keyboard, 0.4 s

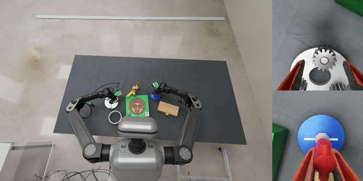R 196 1149 422, -6 98 18, 92 -2 38, 22. L -210 1172 373, 15 98 9, 46 2 -89, 59. Camera 1225, 0 93 37, 100 0 0

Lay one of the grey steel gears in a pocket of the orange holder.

R> x21 L> f15 x1
